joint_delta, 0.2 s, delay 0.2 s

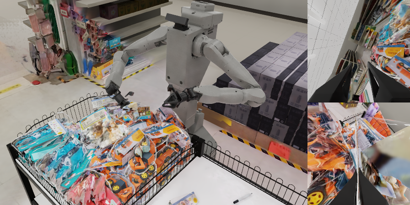R joints -41 -49 57 96 -13 17 58, 540 -68 364, -7 84 -54, 78 38 49, 2. L joints -7 59 -8 -132 -9 25 0, 545 240 573, 95 -30 -2, -16 -41 -90, 40. Camera 1569 1067 1482, -62 -55 -56, -67 75 0

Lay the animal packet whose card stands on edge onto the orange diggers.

R492531507449523545500498 L500500500500500500500499
